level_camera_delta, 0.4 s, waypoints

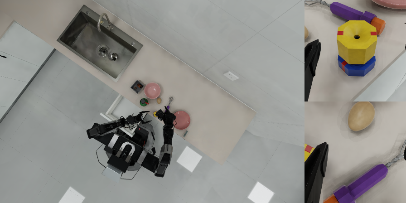R 81 1338 15, -26 68 69, 79 -26 56, 64. L -24 1369 -41, 96 22 20, 20 0 -98, 74. Camera 1478, 0 100 6, 100 0 0

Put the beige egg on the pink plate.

R490550549489546519499 L499500500500500499501
